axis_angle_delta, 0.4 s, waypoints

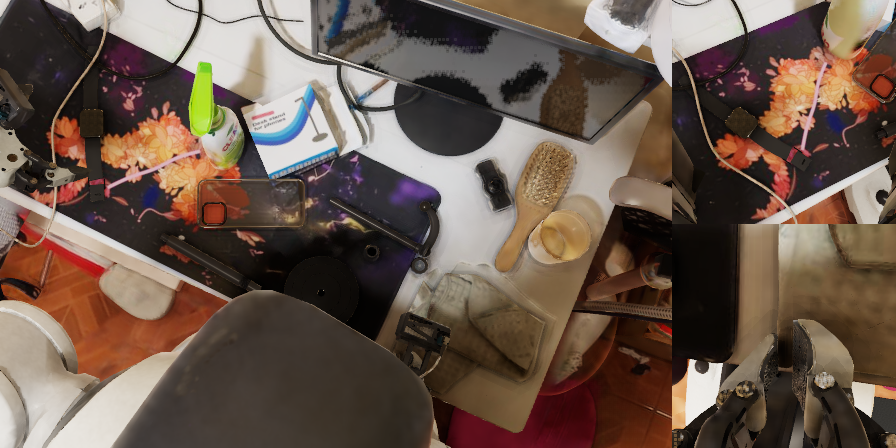R 212 -95 21, 45 24 -86, 16 -97 -19, 9. L 249 445 211, 75 -32 -58, -37 -93 3, 120. Camera 168 -16 1279, 14 8 -99, 49 -87 0

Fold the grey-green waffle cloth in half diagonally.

right position: 0.3 -0.1 3.4; rotation: 0.69 0.73 -0.04 15.4; gripper: 0.0
